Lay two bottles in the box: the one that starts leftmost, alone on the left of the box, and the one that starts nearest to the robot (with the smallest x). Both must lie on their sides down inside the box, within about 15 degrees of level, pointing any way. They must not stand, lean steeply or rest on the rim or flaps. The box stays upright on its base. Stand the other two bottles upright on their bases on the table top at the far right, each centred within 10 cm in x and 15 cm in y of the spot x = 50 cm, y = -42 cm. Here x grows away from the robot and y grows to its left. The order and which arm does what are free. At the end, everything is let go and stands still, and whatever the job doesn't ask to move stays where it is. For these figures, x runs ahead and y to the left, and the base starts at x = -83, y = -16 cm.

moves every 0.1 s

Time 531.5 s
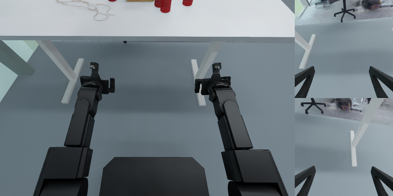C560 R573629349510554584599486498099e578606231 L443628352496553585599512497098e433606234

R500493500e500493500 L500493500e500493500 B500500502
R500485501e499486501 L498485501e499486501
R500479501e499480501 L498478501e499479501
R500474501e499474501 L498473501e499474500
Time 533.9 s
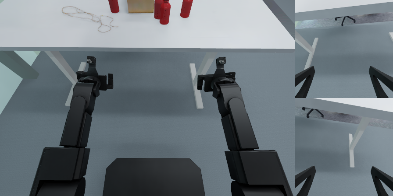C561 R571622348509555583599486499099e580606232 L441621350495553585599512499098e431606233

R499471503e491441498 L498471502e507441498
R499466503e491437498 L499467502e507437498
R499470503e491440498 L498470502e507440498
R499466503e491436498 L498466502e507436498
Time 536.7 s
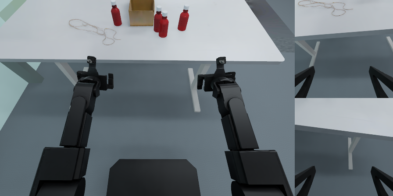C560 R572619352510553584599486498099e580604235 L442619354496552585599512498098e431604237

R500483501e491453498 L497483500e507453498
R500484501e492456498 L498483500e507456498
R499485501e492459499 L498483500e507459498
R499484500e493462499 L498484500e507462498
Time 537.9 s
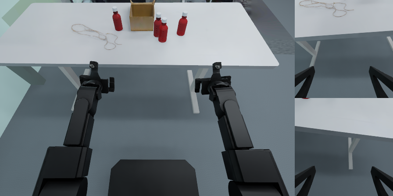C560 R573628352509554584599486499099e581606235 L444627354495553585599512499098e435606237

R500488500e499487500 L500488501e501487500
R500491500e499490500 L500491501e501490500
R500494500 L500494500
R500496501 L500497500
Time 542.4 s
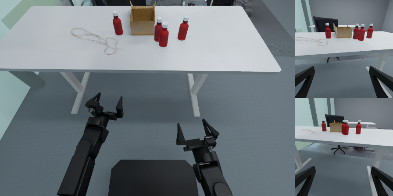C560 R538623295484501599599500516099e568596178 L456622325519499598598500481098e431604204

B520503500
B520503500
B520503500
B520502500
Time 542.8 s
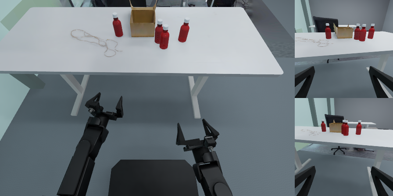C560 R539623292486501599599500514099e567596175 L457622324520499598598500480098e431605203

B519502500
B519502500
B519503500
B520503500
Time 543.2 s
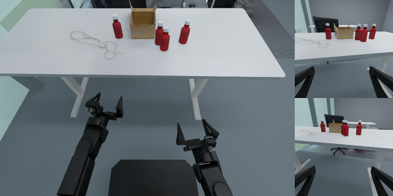C560 R540624295485501599599500515099e569597178 L457624326520499598598500480098e432606205

B520503500
B520503500
B520503500
B520503500
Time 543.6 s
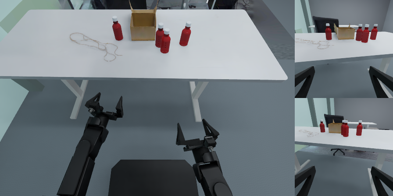C560 R540621295485501599599500515099e569594178 L457620326520499598598500480098e432602205

B520503500
B520503500
B519503500
B519503500
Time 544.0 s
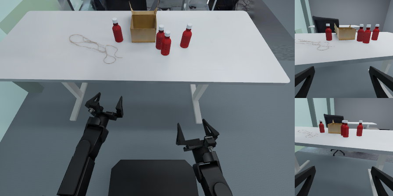C560 R543623295485501599599500515099e572596178 L460623326520499598598500480098e435605205

B519503500
B519503500
B520503500
B520502500
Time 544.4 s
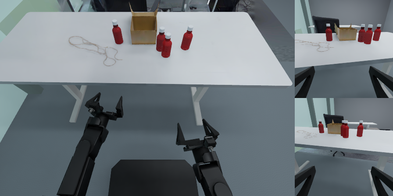C560 R541627294484501599599500516099e571600177 L458626324519499598598500481098e434608202

B520502500
B520502500
B520503500
B520503500
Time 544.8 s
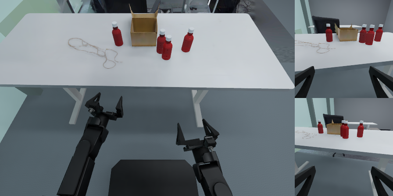C561 R541623293485501599599500515099e570596176 L459622324520499598598500480098e433605203

B520503500
B519503500
B519503500
B519503500
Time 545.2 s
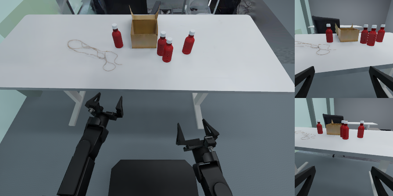C561 R539624293484501599599500516099e569597176 L456623324519499598598500481098e432606203

B519503500
B520503500
B520503500
B520503500
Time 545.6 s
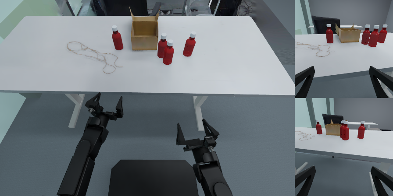C561 R540625293484501599599500516099e570598176 L457624323519499598598500481098e433606202

B520503500
B520503500
B520503500
B520502500
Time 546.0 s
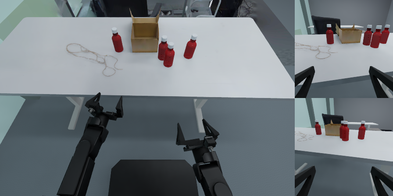C560 R541623296485501599599500515099e570596179 L458622327520499598598500480098e433604206

B519502500
B519502500
B519503500
B520503500
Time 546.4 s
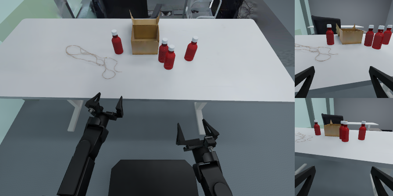C560 R540625298485501599599500515099e569597181 L457624329520499598598500480098e432606208

B520503500
B520503500
B520503500
B520503500
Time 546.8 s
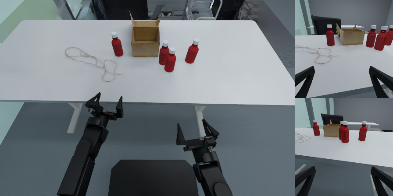C560 R545626295485501599599500515099e573599178 L462625326520499598598500480098e436607205

B520503500
B520503500
B519503500
B519503500
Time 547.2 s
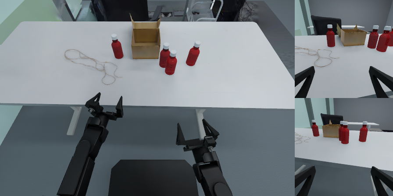C560 R545624296485501599599500515099e574597179 L462623327520499598598500480098e437605206

B519503500
B519503500
B520503500
B520502500
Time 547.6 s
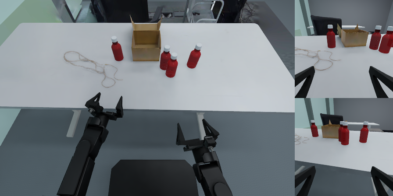C560 R542624295484501599599500516099e571597178 L459624325519499598598500481098e434606204

B520502500
B520502500
B520503500
B520503500
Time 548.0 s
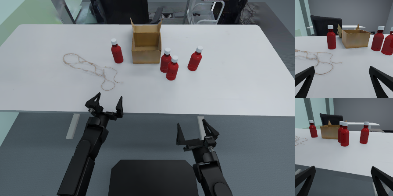C560 R545624298484501599599500516099e574597181 L462623328519499598598500481098e437605207

B520503500
B519503500
B519503500
B519503500
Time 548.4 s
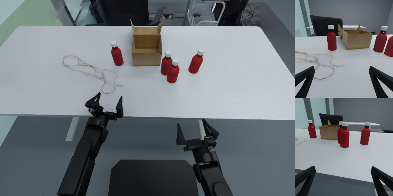C560 R540623295485501599599500515099e568596178 L457622327520499598598500480098e431604206

B519503500
B520503500
B520503500
B520503500
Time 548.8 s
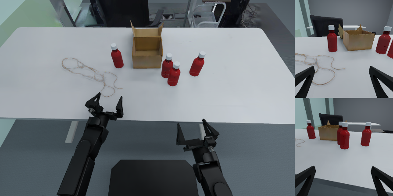C560 R540624295484501599599500516099e570597179 L457623325519499598598500481098e433605204

B520503500
B520503500
B520502500
B519502500
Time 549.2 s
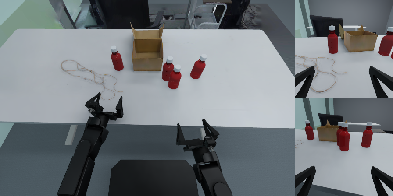C561 R543625294485501599599500515099e572598177 L460624325520499598598500480098e435606204

B519502500
B519503500
B520503500
B520503500
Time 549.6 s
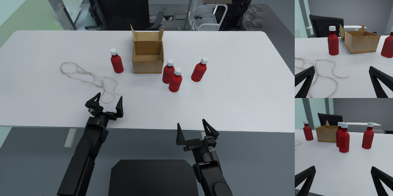C560 R543622293485501599599500515099e571595176 L460622325520499598598500480098e434604204

B520503500
B520503500
B520503500
B519503500
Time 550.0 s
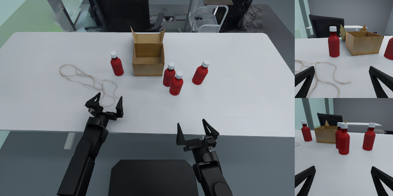C560 R540625295484501599599500516099e570598178 L457624325519499598598500481098e432607204

B519503500
B519503500
B520503500
B520503500
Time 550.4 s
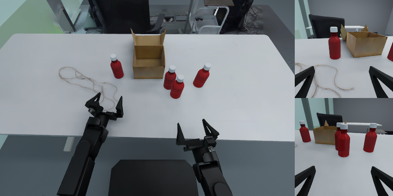C561 R540626297484501599599500516099e570599180 L457625327519499598598500481098e433607206

B520503500
B520503500
B520502500
B520502500
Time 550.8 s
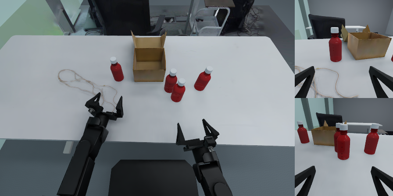C560 R535624296485501599599500515099e565596179 L453623327520499598598500480098e427605206

B519502500
B519503500
B519503500
B519503500
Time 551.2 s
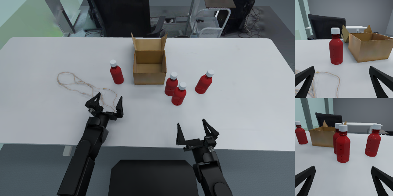C561 R539625297485501599599500515099e569597180 L457624327520499598598500480098e432606206

B520503500
B520503500
B520503500
B515502500
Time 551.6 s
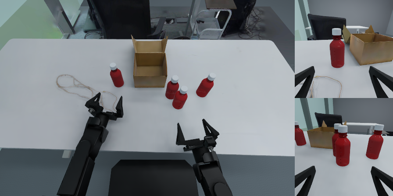C560 R542623294484501599599500516099e572596177 L459622325519499598598500481098e434604204

B510502500
B505501500
hold
hold
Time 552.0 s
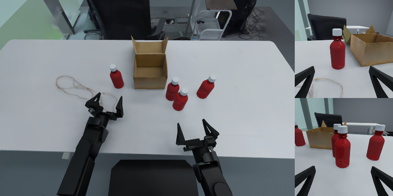C560 R540618297485501599599500515099e568591179 L457618328520499598598500480098e431600207

hold
L500502507
L500503513
L499507526
L499508535
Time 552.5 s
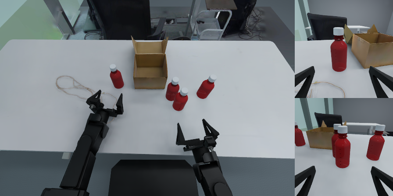C560 R540618297485501599599500515099e568591179 L456619334520499598598500480098e431601213

L500508529
L502510527498500501493
L504511530498500501493
L505510531
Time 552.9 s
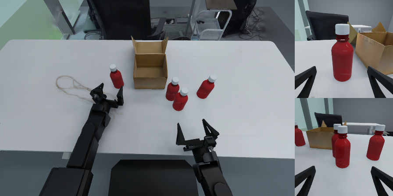C560 R540618297485501599599500515099e568591179 L456621346519500598598500481092e432602225

L507504534500501500492
L509505533499501500492
L510506529498501500493
L510504524
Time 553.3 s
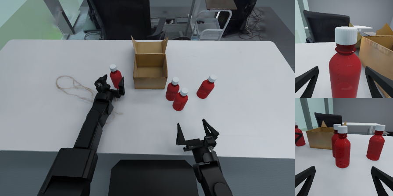C560 R540618297485501599599500515099e568591179 L458621358520499598598499480083e433602237

L508505515
L507505510
L506503505500501501460
L506502503500501501460
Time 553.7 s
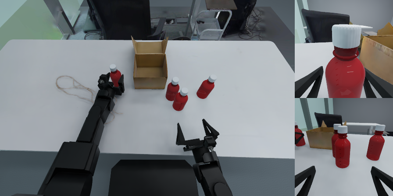C560 R540618297485501599599500515099e568591179 L458622361520500598598499480060e434601241

L505501501500500501460
L505501501500500501460
L505501501499501500460
L505501501499501500460
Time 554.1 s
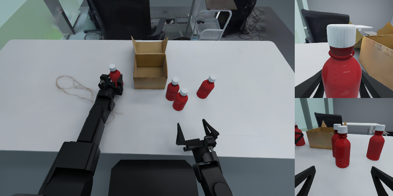C560 R540618297485501599599500515099e568591179 L459622362520500598598500480051e434601241

L503500501
L502493500498500501490
L502485500497500501490
L502467499494501501490
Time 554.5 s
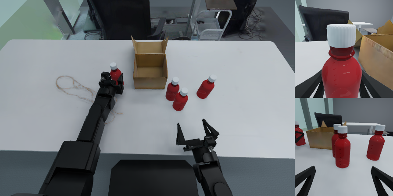C560 R540618297485501599599500515099e568591179 L460621362520508598598500479051e435601241

L500450499491500502490
L497436499492499501490
L495433500491499501490
L495446500495500501490
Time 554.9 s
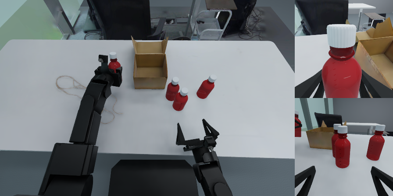C560 R540618296485501599599500515099e568591179 L462606361520530593598500479051e435602241

L496454503500500501490
L494475502
L494485500
L493492499
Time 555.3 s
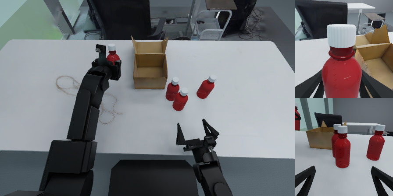C560 R540618296485501599599500515099e568591179 L462600362520531593598501478051e435601243

L493492499
L493492499
L493492499
L495495499
L497498499
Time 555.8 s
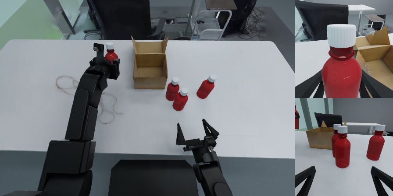C560 R540618296485501599599500515099e568591179 L461598362520530593598501479051e434601243

hold
hold
hold
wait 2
L505498502498499500490
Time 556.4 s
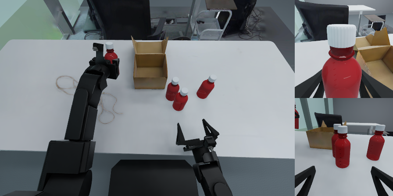C560 R540618296485501599599500515099e568591179 L460597362520530593598501479051e434601243

L510496503496499500490
L526491506493499499490
L539485509490499499490
L553483512488501498490
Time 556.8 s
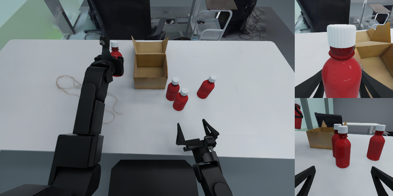C560 R540618296485501599599500515099e568591179 L467597363516546588599497484051e441601249

L554486512486500499490
L555493513484499500490
L557502513483499499490e531485540
L556509512482499499490e526482540
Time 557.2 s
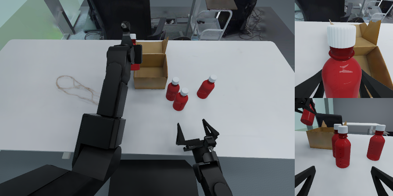C560 R540618296485501599599500515099e568591179 L485595367513565575599492489051e455597264

L554512511482501502490
L550511510484500501490
L549509508485500500490
L534508506489500501490e509480528
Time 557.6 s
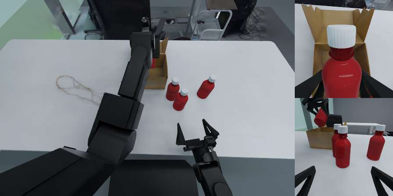C560 R540618296485501599599500515099e568591179 L502598370513579560599489494051e465590275

L525506505492501501490e496483525
L508506502496502505490
L501505501499501503490
L501505499
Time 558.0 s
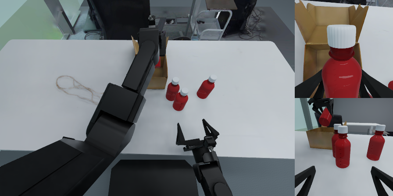C560 R540618296485501599599500515099e568591179 L506598371512582557599490494051e464586281

L502504499
L502503499
L502504499
L502504499
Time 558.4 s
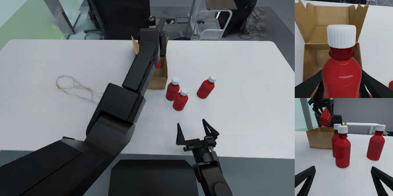C560 R540618296485501599599500515099e568591179 L506598371512582557599491493051e464586281

L501502500
hold
hold
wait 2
L501502500497500499490
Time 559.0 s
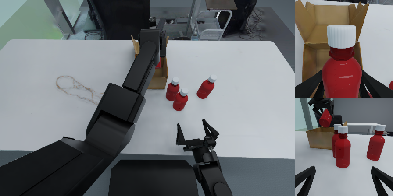C560 R540618296485501599599500515099e568591179 L506600371511582556599491493051e464586281

L502505499495500499490
L505509500491501497490
L508510501488502495490e490486518
L507513502486502495490e489482522
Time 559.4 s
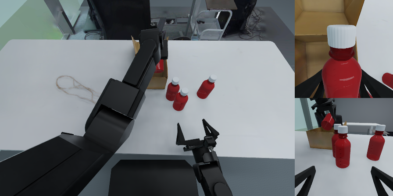C560 R540618296485501599599500515099e568591179 L510605369519589542598483492051e463584284

L500516503486503499490
L499520499483501496490
L500519497482501496490
L501515497485500497490e494482518
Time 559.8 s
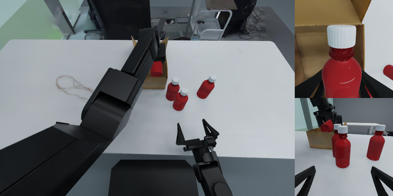C560 R540618296485501599599500515099e568591179 L511613368524595519597476493051e462578290

L502513498489499498490e493483517
L495514499494501503490
L494517498494499501490
L497518499496500500490
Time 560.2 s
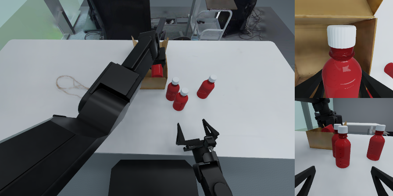C560 R540618296485501599599500515099e568591179 L510620366524597510597477495051e461574294

L500517502497500499490e497490508
L501516503e498488510
L494515506500500504490
L495513503
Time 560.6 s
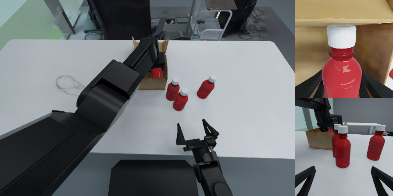C560 R540618296485501599599500515099e568591179 L510627367524597508597476496051e460572296

L499511501
L502506502
L503504502
L506502502e501490507
